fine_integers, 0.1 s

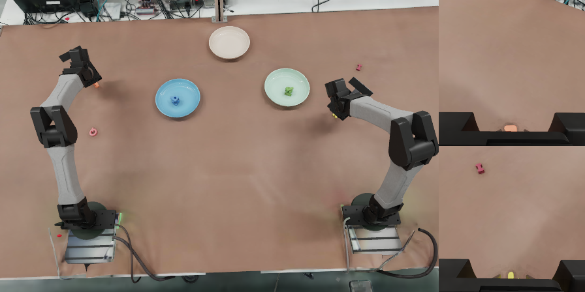R 430 -480 31, 47 -54 -70, -77 -63 -4, 36. L 613 599 34, 60 39 -70, 56 -83 2, 31. Camera -106 6 1023, 36 2 -93, -1 -100 -3
43027,-47991,3106,23816,-11481,10299,3600,61318,59901,3448,-25903,-8002,-11030,3084

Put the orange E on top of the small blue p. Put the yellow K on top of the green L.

42886,-47859,1853,24043,-11023,9971,3566,61003,59910,1955,-25991,-7896,-10838,3261
